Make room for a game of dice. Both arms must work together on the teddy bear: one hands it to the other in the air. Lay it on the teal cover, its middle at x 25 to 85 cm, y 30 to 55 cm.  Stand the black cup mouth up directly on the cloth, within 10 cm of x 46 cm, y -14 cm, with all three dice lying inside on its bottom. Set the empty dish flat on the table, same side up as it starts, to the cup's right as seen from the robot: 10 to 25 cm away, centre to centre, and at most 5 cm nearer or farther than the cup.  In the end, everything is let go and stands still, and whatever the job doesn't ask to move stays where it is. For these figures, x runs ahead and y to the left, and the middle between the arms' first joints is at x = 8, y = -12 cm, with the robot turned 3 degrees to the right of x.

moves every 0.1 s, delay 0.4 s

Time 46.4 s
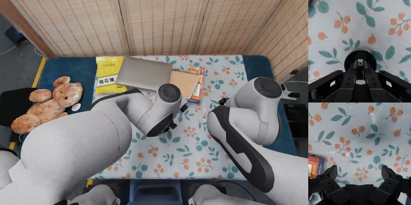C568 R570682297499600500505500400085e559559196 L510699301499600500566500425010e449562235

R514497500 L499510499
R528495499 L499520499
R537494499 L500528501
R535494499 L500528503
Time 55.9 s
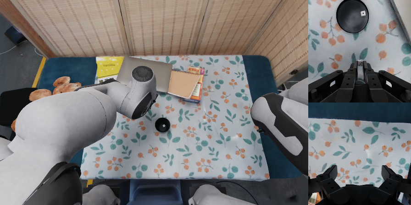C568 R605676296500600500505500400085e562558200 L490702319500600499567501574010e447563241

L514497485500496500490
L507497492
L506497493501498500490
L506497493
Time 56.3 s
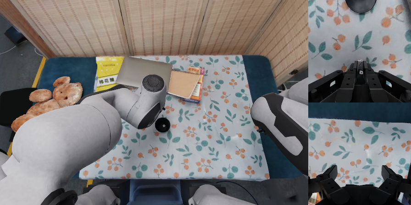C568 R605676296500600500505500400085e562558200 L498700309500600499560501580010e448562235

L508498491500499499490
L507498493500498499490
L505498495
L506498495
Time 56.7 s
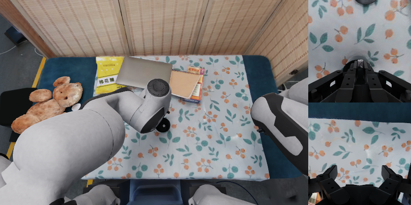C568 R605676296500600500505500400085e562558200 L502699305500600499557501582010e448561234

L506498494501499500490
L505497495
L502497497
L501498500
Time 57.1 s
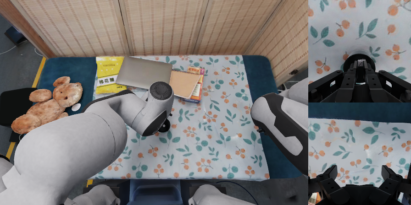C568 R605676296500600500505500400085e562558200 L504699302500600499555501583010e449561233

hold
hold
hold
hold
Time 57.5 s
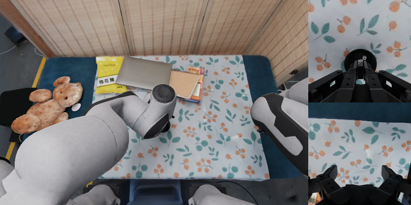C568 R605676296500600500505500400085e562558200 L505699301500600499555501584010e449561232

hold
L501509500
L501519499
L502528499
L502528500
L501518501
L500511501
L501505501
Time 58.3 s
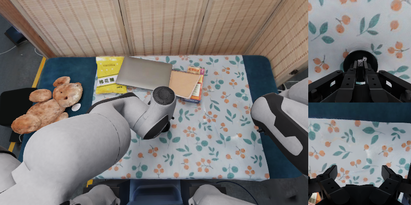C568 R605676296500600500505500400085e562558200 L506704300500600500555500584010e450562235

L501504501
L501503501500499500514
L501502501500499500506
L501500501500500500506
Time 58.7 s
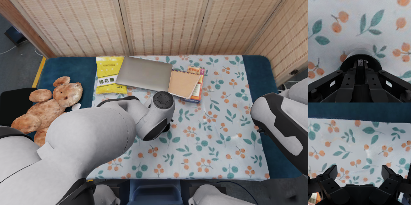C568 R605676296500600500505500400085e562558200 L506711300500600500555500584010e453564241

hold
L500486500
L500472500
L497462502500500500508
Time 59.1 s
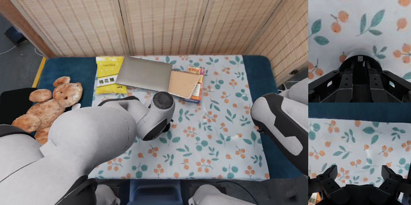C568 R605676296500600500505500400085e562558200 L506712301500600500554500584017e453565241

L495465503499500500508
L486482513499500500506
L480493521
L476501526499499500500
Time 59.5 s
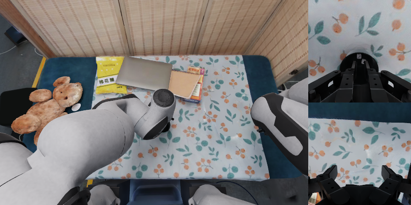C568 R605676296500600500505500400085e562558200 L506704301500600500554500584017e451563237

L477504525
L480505525
L479506525
L478507525500499500500
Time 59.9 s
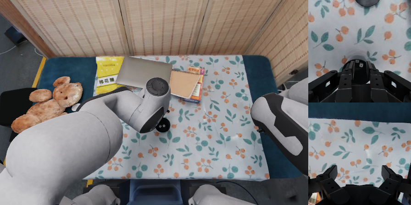C568 R605676296500600500505500400085e562558200 L499697307500600500554500584024e447561233

L479508525
L479508525
L479507526
L478507526
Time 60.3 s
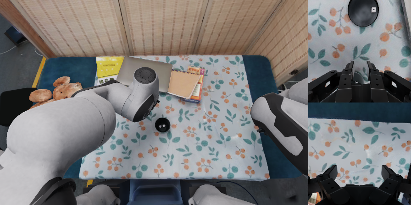C568 R605676296500600500505500400085e562558200 L490699318500600499553501585024e447562238

L479507526
L488505515
L491505513500499500500
L491506511
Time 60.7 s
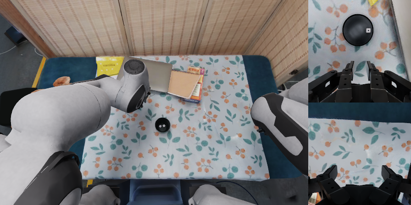C568 R605676296500600500505500400085e562558200 L481702328500600500552500585024e446565245

L487508516
L492506511
L497505506
L499506504
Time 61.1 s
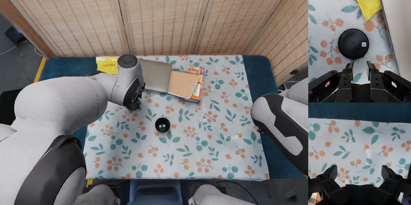C568 R605676296500600500505500400085e562558200 L475705335500600500551500586024e446567249

L496509506
L496508506
L497505504
L498504504
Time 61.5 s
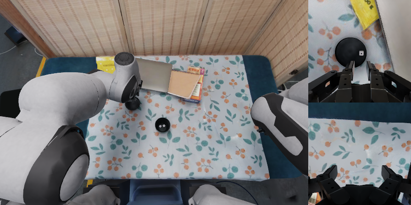C568 R605676296500600500505500400085e562558200 L471707338500600500551500586024e445569253

L497506504
L498506504
L499503503
hold
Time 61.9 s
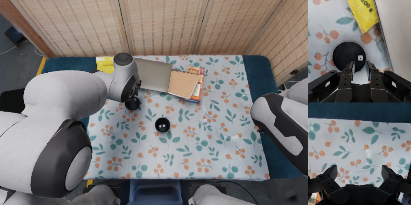C568 R605676296500600500505500400085e562558200 L470710340500600500551501586024e446570256

hold
hold
hold
L499506499500502500500
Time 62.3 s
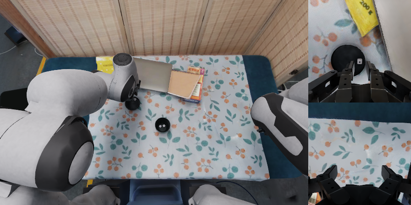C568 R605676296500600500505500400085e562558200 L469712341500600500551500586024e446571257

L498511499500503500500
L497513499500503500500
L497510500500503500500
L498506500500503500500
L500506501
